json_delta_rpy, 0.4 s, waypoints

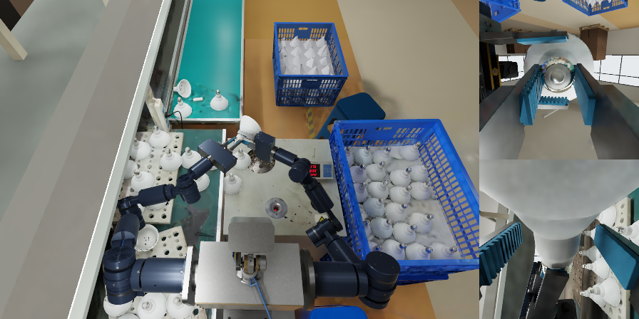R 602 34 404, 49 87 -3, 5 -6 -100, 60. L 579 57 404, 75 -63 -17, 64 77 0, 25. Camera -137 19 1407, 52 2 -85, 2 -100 0

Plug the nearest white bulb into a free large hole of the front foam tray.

{"right": {"position": {"x": 0.0, "y": 1.0, "z": 0.2}, "rotation": {"roll": 0.0, "pitch": -0.5, "yaw": -0.4}, "grip": 0.18}, "left": {"position": {"x": 0.4, "y": 1.0, "z": -1.2}, "rotation": {"roll": 0.0, "pitch": 0.3, "yaw": 0.2}, "grip": 0.00}}
